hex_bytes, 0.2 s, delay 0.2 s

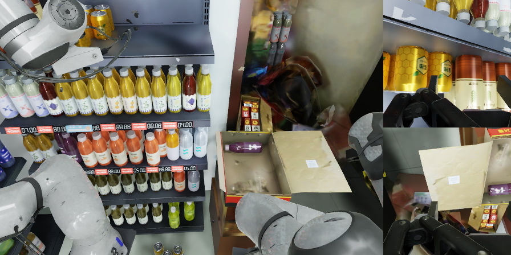R 538 620 521, 6 88 47, -99 0 12, 89. L -424 347 773, -51 50 70, -80 2 -60, 79. Camera 1022, 0 68 74, 100 0 0

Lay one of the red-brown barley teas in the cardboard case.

80080080080080080000074986A8867F279F7FE1C1
